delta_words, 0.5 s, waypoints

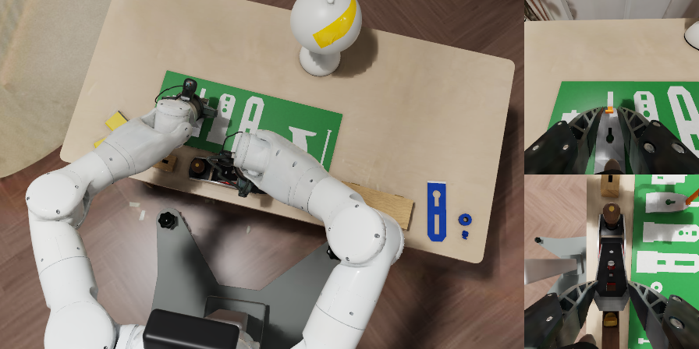R -52 1320 280, -16 99 5, 24 -1 97, 50. L -186 1365 496, 13 83 54, 97 1 -25, 22. Camera 1413, -1 98 21, 100 1 0

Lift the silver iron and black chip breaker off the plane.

R left 19 up 39 away 3 tipaway 0 close 12 L right 0 open 1
